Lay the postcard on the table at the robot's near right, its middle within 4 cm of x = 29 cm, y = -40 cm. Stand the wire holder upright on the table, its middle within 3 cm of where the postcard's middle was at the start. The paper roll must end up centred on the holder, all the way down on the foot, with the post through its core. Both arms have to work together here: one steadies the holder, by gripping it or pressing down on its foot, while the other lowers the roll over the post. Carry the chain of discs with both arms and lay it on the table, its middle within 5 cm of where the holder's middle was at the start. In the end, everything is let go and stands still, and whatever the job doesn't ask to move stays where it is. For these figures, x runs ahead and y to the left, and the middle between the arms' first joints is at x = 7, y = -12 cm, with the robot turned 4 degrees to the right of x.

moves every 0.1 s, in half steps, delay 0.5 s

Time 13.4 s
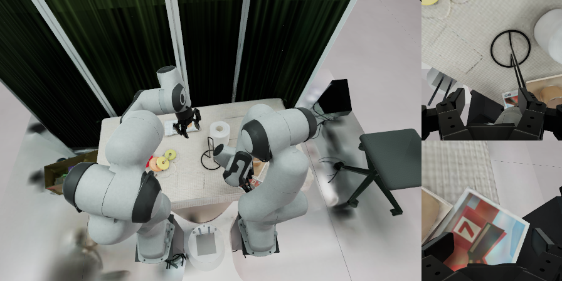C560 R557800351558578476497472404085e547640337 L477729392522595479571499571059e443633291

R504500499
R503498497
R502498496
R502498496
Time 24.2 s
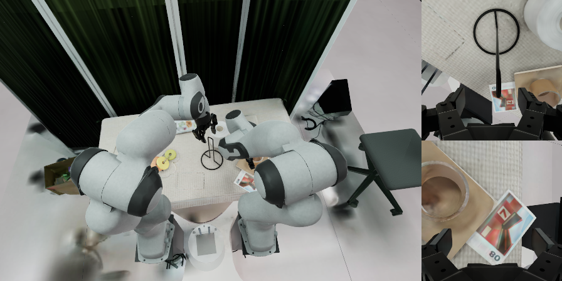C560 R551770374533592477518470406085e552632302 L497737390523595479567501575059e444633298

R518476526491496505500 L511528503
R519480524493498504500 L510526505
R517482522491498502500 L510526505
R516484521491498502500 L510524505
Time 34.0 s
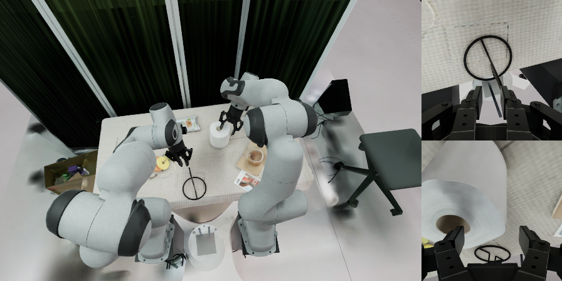C560 R520770418467584457586507449060e551646349 L467752362522593471597476497022e439635275

R498506507 L467528514508536464500
R498502507 L470534508506534465500
R500498508 L481548493506530471500
R500496506 L490558480506526473500
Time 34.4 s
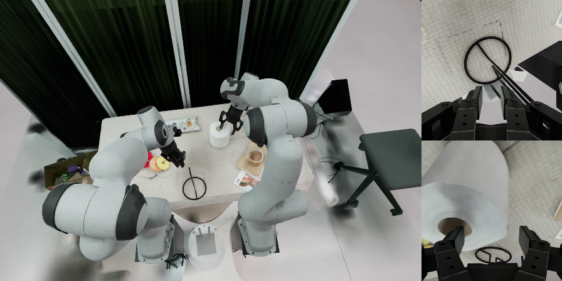C560 R519771419467584458586508450060e551646349 L461757362533589470589459478022e436634281

R500496503 L497548481504518480500
L501550472502514482500
L504554469504514483500
R502500496 L506550471504512486500
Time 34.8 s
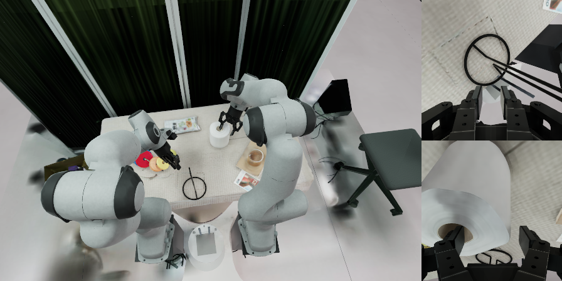C560 R519772420467584458586509450060e551647350 L457762361543584466574446461022e433633290

R502500496 L507556466504514486500
R502498496 L509556468505514485500
R502498496 L509554471505514485500
R502498496 L507536483502510487500
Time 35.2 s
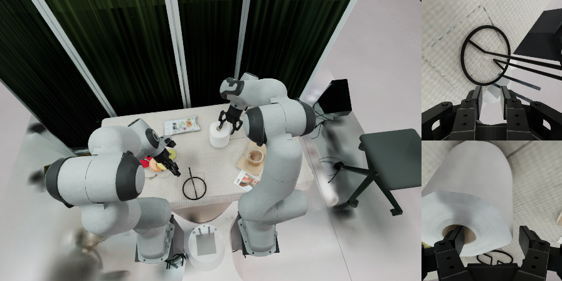C560 R519772421467585459586509450060e551647351 L457772356548580463564439453022e432632299

R502498496 L505530490502508490500
L506524497502508490500
L507522499503506492500
L507520499503506492500
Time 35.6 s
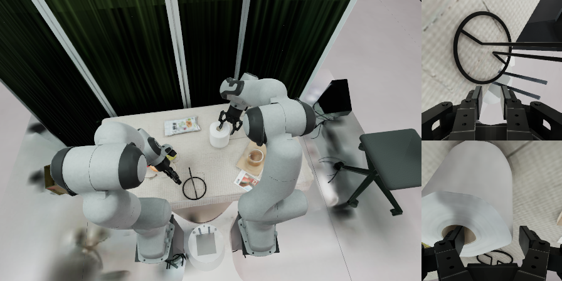C560 R519772421467585458586509450060e551647351 L458781349550577461557436448022e432633307

L507516502503506492500
L507514505503506492500
L507512507502504493500
L507510507502504493500
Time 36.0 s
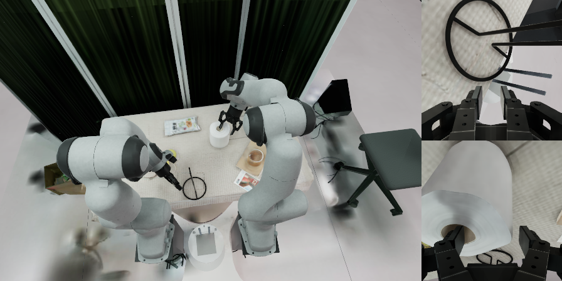C560 R519772420467584458586509450060e551647351 L458787344552575459552434445022e432634314

L507510507502504493500
L508506512503504495500
L508502515
L508498517
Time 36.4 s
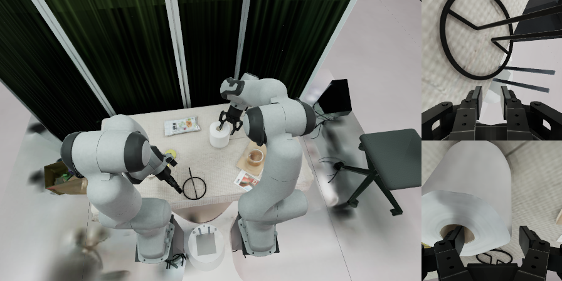C560 R519772420466584458586509450060e551647351 L459790341552574458549433444022e432636319

L507496520
L507494520
L507494520
L507494520
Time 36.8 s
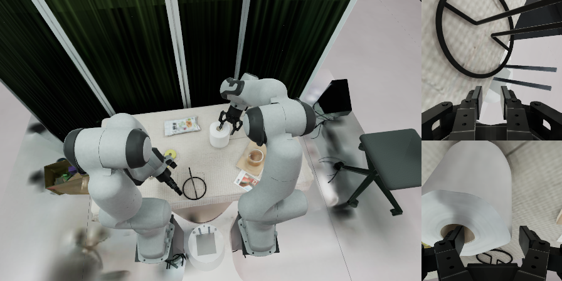C560 R519772420466584458586509450060e551647351 L459792339553573457547433443022e432636322

L508494517
L507496510
L507496505
L504496499
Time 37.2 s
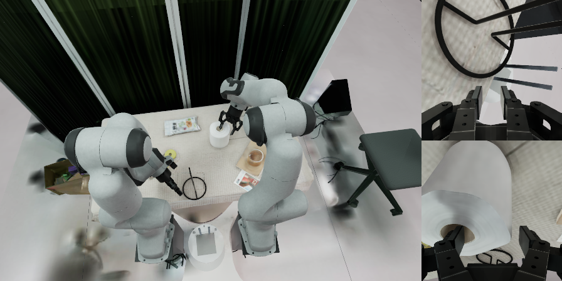C560 R519772420466584458586509450060e551647351 L459793339553573457547433442022e432637322

L503498497
hold
hold
hold
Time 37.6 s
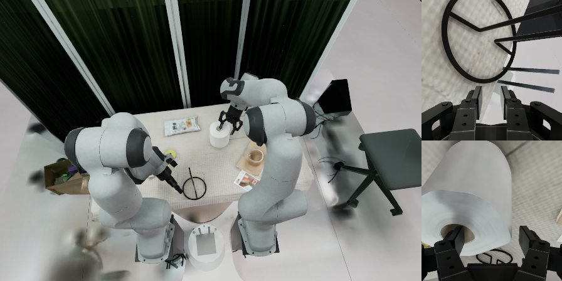C560 R519772420466584458586509450060e551647351 L459792342553574458546434441022e432637322

hold
hold
hold
R500500500500500500460 L500504500500498500478
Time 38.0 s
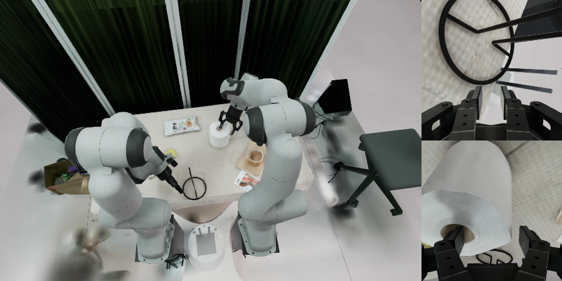C560 R519772420466584458586509450060e551647351 L460792342553573458546433441022e432637322

R501500499500500500460 L501510499500498500478
R501500499500500500460 L503516497500498500482
R501498499500500500460 L503520497500500500491
R500488500500500500463 L503524500
R500478497500500500471 L501526501
R495452488500500500471 L500526503
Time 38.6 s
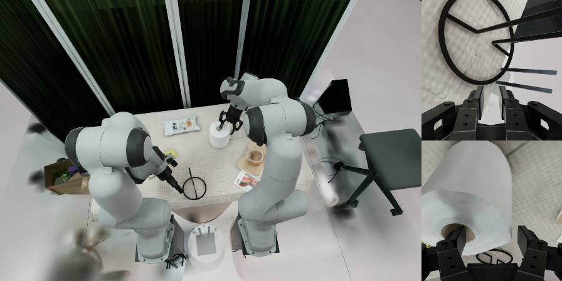C560 R519772420466584458586509450052e551647351 L460792342554573458546433442014e432637323

R491428481501500499471 L499526501
R485412468 L497522500
R481404455 L496518501
R481412449 L496514501
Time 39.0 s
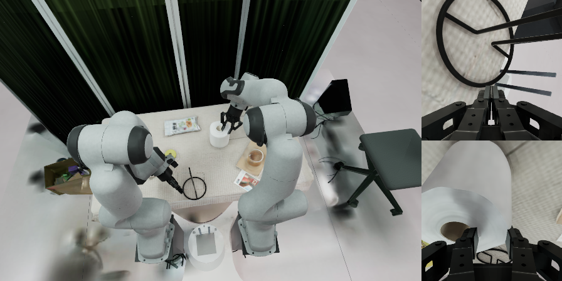C560 R519772420466584458586509450029e551647350 L461793341555572457545431443001e432638326

R479418441 L494512503
R478422437 L494512503504502504499
R475424434 L494512503504502504499
R479442449500502497473 L496510501
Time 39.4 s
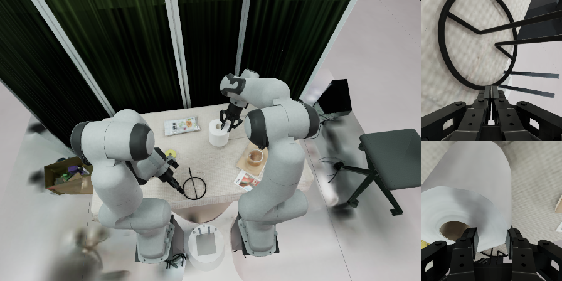C560 R518763418466584458586510450029e551644345 L462796341555571457545431444001e433639329

R476442449501502499473 L499508499
R473438446500502500473 L500506500
R471430440 L500506500
R474442453 L500504500
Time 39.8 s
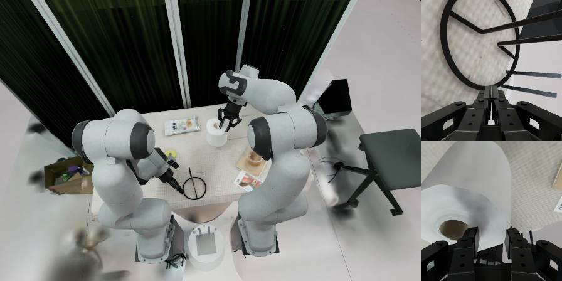C560 R515751411466584458586510451027e552638334 L461797341555572457546431443001e433640330

R470438452 L500504500
R469434447
R466428442 L500504500
R471440453
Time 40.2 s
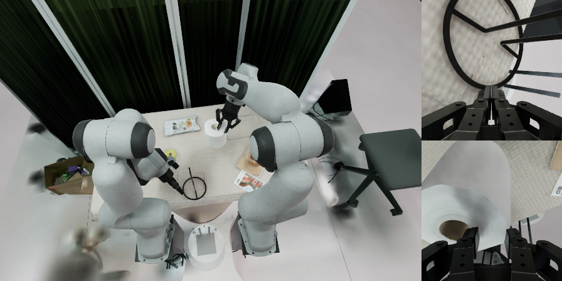C560 R512743403468584457587508451027e552635325 L461798341554573458546432443001e433640331

R470438452 L500504500
R469434447 L499506501
R463428441 L499506501
R470442455 L499506501
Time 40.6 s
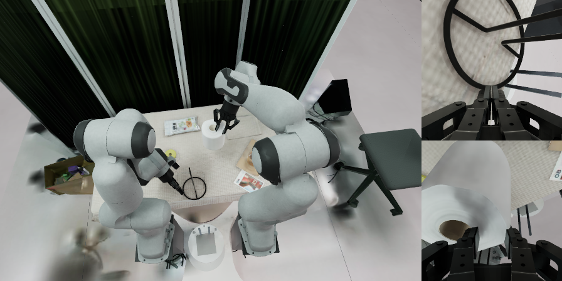C560 R509734396468584457587508451027e553633315 L461798341554573458546433442001e433640331

R469438450 L499508501
R467436446 L499508501
R464430439 L497510500
R468444453 L497510500
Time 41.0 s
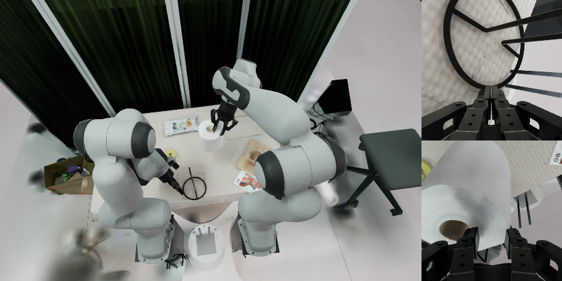C560 R506725389468585457587508451027e553633306 L461798341554573458546433442001e433640331

R467448446 L497510500
R464450439 L497512500
R460448428 L497512500
R455454417 L497512500
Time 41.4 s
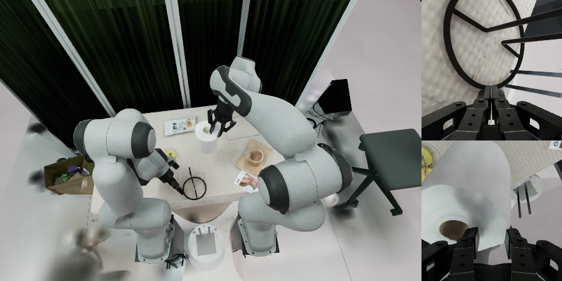C560 R503716382468585457587508451027e554633298 L461798341554573458546433442001e433640331

R452460411 L497512500
R454468413 L497512500
R456480413 L497512500
R460488420 L497512500
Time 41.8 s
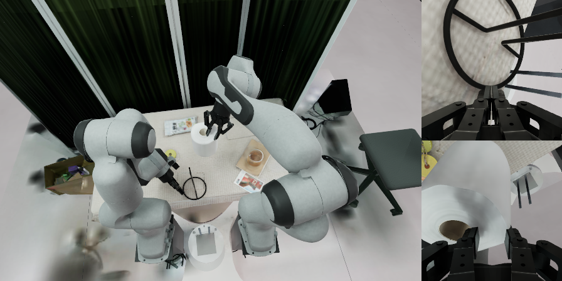C560 R499709374468585458587508451027e556634289 L461798341554573458546433442001e433640331

R464492427 L497512500
R470494446 L497512500
R474496456 L497512500
R476496465 L497512500
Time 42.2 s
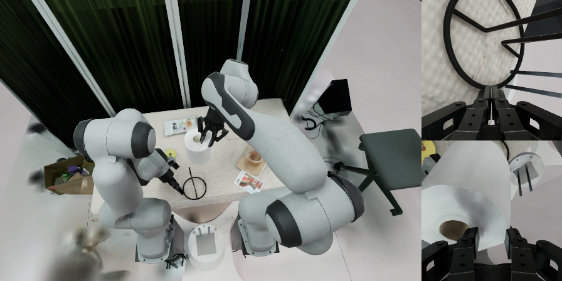C560 R493704362469585458587508451027e558636280 L461798341554573458546433442001e433640331

R476496468 L497512500
R476496473 L497512500
R476496476 L497512500
R477494478 L497512500
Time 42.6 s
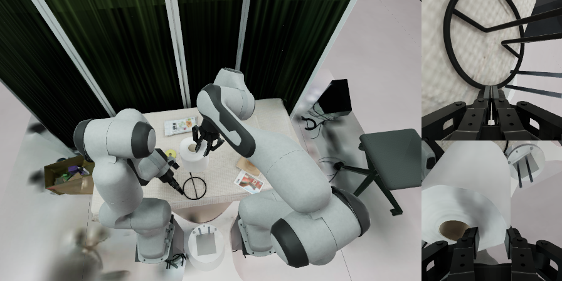C560 R489704352469585458587507451027e560639272 L461798341554573458545433442001e433640331

R477494480 L497512500
R477494480 L497512500
R478494485501504504490 L497512500
R479494489501504504490 L497512500
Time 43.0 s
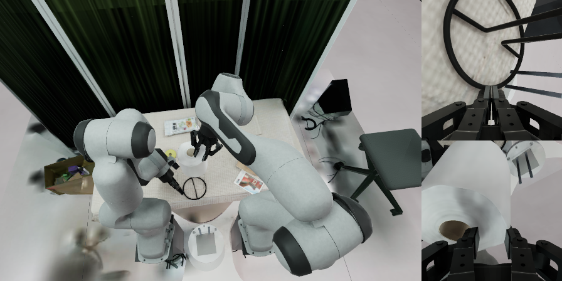C560 R487705347469585457587507451027e561641269 L461798341554573458545433442001e433640331

R482492495501504504490 L497512500
R482492498503502506490 L497512500
R482490500503502506490 L497512500
R482490500501502507490 L497512500
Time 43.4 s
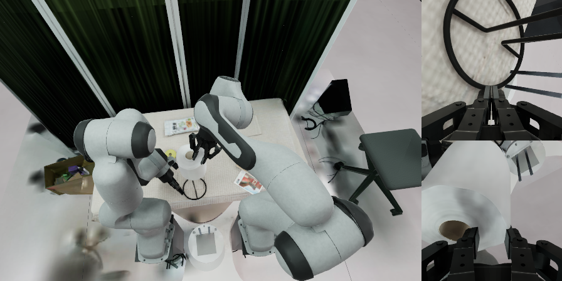C560 R486705344469585457587507451027e561642267 L461798341554573458545433442001e433640331

R484492501 L497512500
R490494501 L497512500
R497496503 L497512500
L497512500
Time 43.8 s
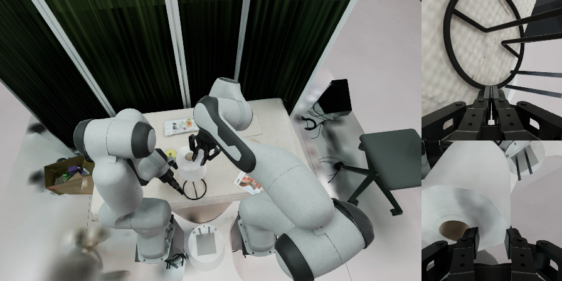C560 R486706343469585458587507451027e562642266 L461798341554573458545433442001e433640331

L497512500
L497512500
L497512500
L497512500
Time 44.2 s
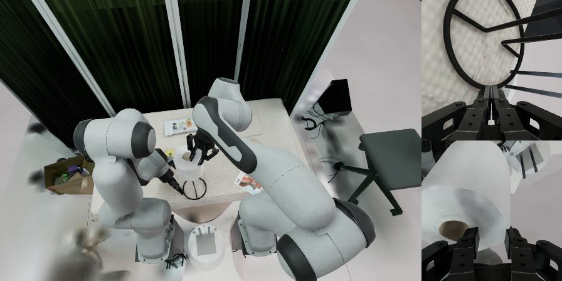C560 R484705343467585458586509450027e563642266 L461798341554573458545433442001e433640331

L497512500
R499504499 L497512500
R499508499 L497512500
R499514499 L497512500
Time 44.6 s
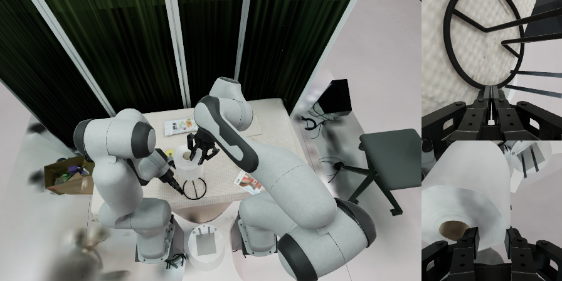C560 R484704343466584458586509450027e563642266 L461798341554573458545433442001e433640331

R499516499500500497490 L497512500
R497522500 L497512500
R497526500 L497512500
R497534500 L497512500
R497540500 L497512500
R497546500 L497512500
R499552501 L497512500
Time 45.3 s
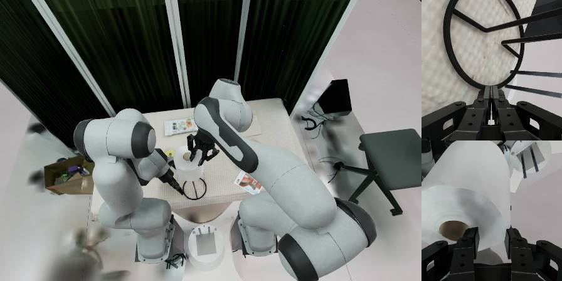C560 R484706343466584458586509450027e563642266 L461798341554573458545433442001e433640331

R499560501 L497512500
R500566500 L497512500
R500572500500494500490 L497512500
R501576499499494501490 L497512500
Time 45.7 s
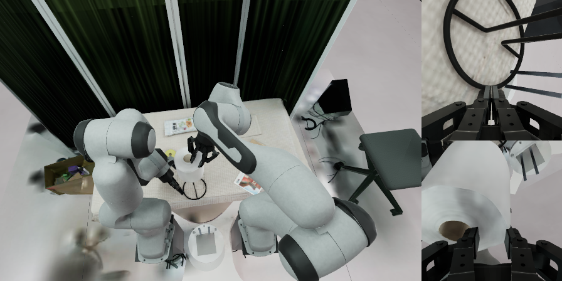C560 R484710343467585459585508448027e563642266 L461798341554573458545433442001e433640331

R501576499499494501490 L497512500
R501576499499492501490 L497512500
R501576499500492500490 L497512500
R501574499500492500490 L497512500
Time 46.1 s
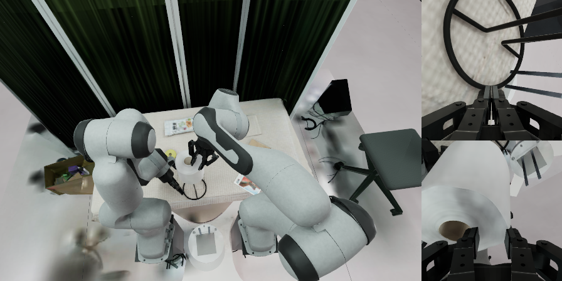C560 R484718343466585459585508447027e563642267 L461798341554573458545433442001e433640331

R501574499500492500490 L497512500
R503572497499492501490 L497512500
R503570497499492501490 L497512500
R503570497499492501490 L497512500
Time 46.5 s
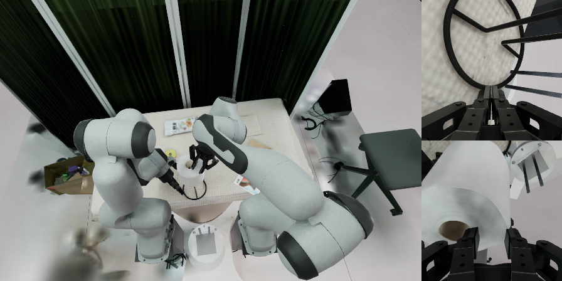C560 R484728344466585459584508447027e562640269 L461798341554573458545433442001e433640331

R502570496500492500490 L497512500
R502570496499492499490 L497512500
R503572497499494499490 L497512500
R503570497499494501490 L497512500
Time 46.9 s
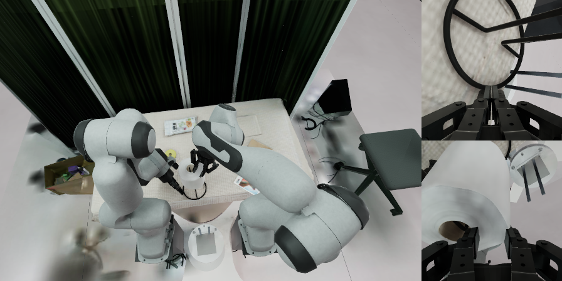C560 R485738344467585459585508447027e560639273 L461798341554573458545433442001e433640331

R503570497499492501490 L497512500
R503570497499492501490 L497512500
R500568497499492501490 L497512500
R496560498499492501490 L497512500
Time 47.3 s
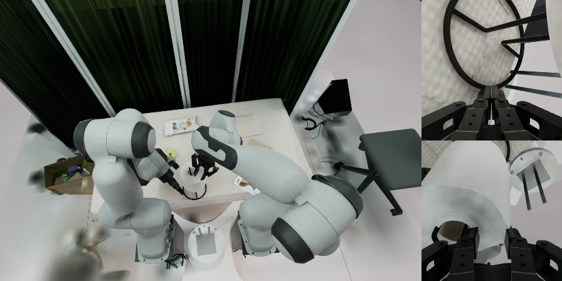C560 R485748344467585459585507447027e558637278 L461798341554573458545433442001e433640331

R494546500499492501490 L497512500
R494538500500492503490 L497512500
R493532501500492503490 L497512500
R493528501501492504490 L497512500
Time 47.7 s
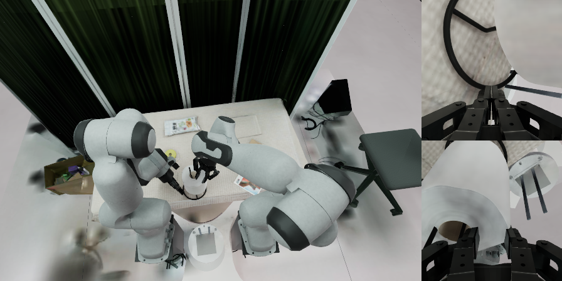C560 R486757343468585459585506447027e556635284 L461798341554573458545433442001e433640331

R494524500501494504490 L497512500
R493522498501494504490 L497512500
R493522498500492503490 L497512500
R493524498500492503490 L497512500
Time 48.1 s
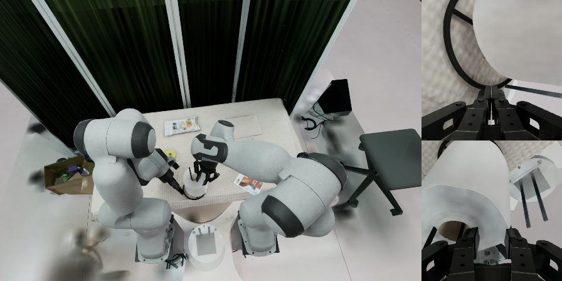C560 R487764343469585458585505447027e553634290 L461798341554573458545433442001e433640331

R494524500500492503490 L497512500
R494518500501492504490 L497512500
R493512501501492504490 L497512500
R492508500501492504490 L497512500
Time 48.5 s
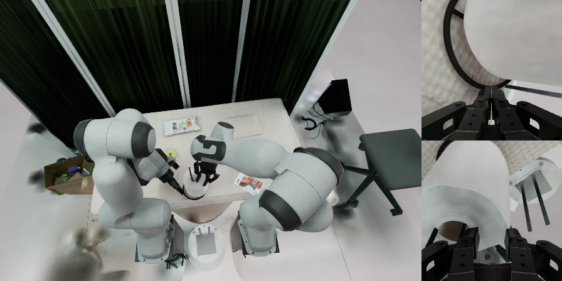C560 R487767343468585458585505447027e552633294 L461798341554573458545433442001e433640331

R492504500501494504490 L497512500
R492504500501494504490 L497512500
R492504500501492504490 L497512500
R494504500500494503490 L497512500
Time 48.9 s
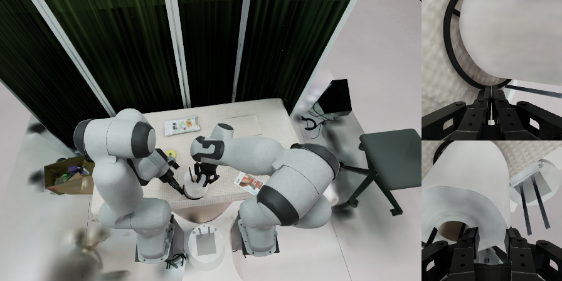C560 R487770343469585458585505447027e551633296 L461798341554573458545433442001e433640331

R494502500 L497512500
R496502501 L497512500
R496500501 L497512500
R496500501 L497512500
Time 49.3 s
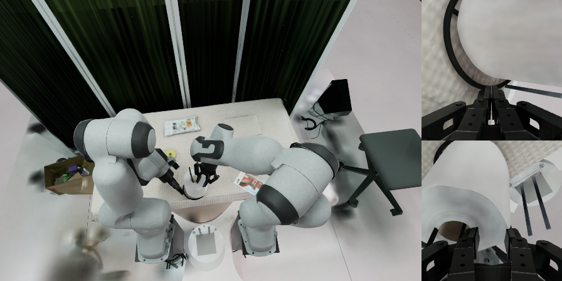C560 R487770343468585458585506448027e550633297 L461798341554573458545433442001e433640331

R496500501 L497512500
L497512500
L497512500
L497512500
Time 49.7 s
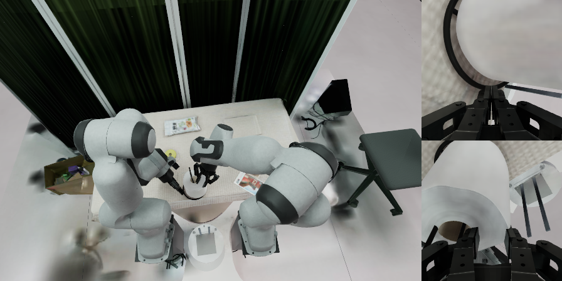C560 R486770343469585458586507449027e550633297 L461798341554573458545433442001e433640331

R504498502 L497512500
R504498502 L497512500
R504496502 L497512500
R503496500500500500515 L497512500
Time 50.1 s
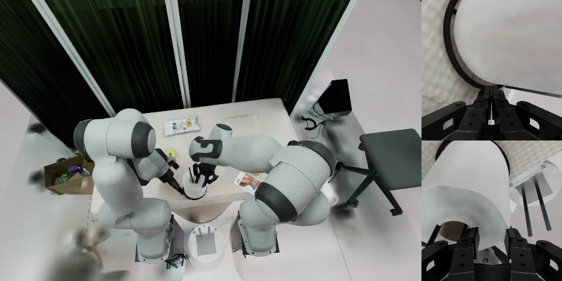C560 R485771343469585457586507450027e549633298 L461798341554573458545433442001e433640331

R503496500500500500515 L497512500
R503496500500500500515 L497512500
R503496500500500500508 L497512500
R501496499 L497512500
R500496497 L497512500
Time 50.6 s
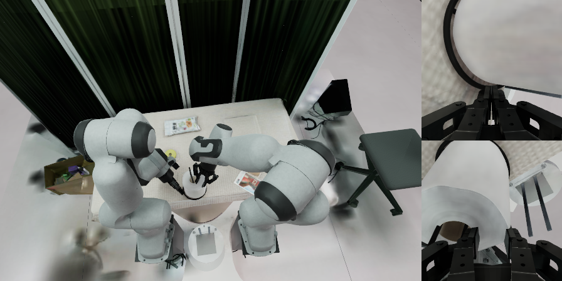C560 R485771343468585457586507450027e549633299 L461798341554573458545433442001e433640331

R500496497 L497512500
R501498499 L497512500
L497512500
L497512500
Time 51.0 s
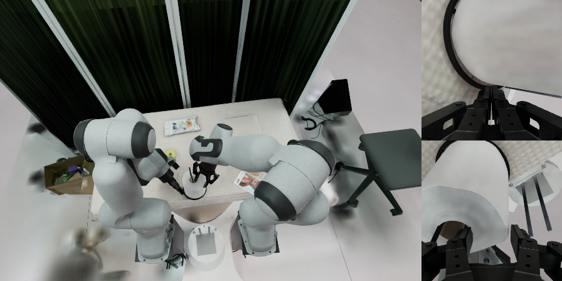C560 R486771343468585457586507449042e549633299 L461798341554573458545433442001e433640331

L497512500
R504496499 L497512500
R504492502 L497512500
R508482509 L497512500
R511472515 L497512500
